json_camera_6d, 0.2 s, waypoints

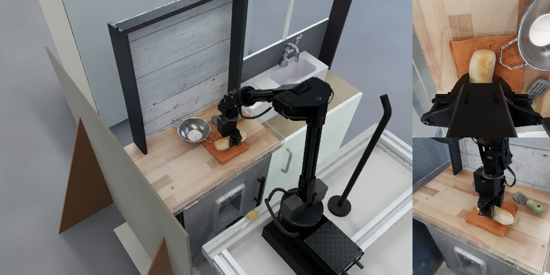R 66 4 1037, 1 63 78, -52 -66 54, 31. Camera 829, 0 -65 -76
{"arm": {"position": [0.066, 0.004, 1.037], "rotation": [-0.856, 0.405, -0.322, -0.518, -0.663, 0.541], "gripper": 0.031}}

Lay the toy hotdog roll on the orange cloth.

{"arm": {"position": [0.068, 0.008, 1.039], "rotation": [-0.857, 0.402, -0.321, -0.514, -0.655, 0.554], "gripper": 0.021}}
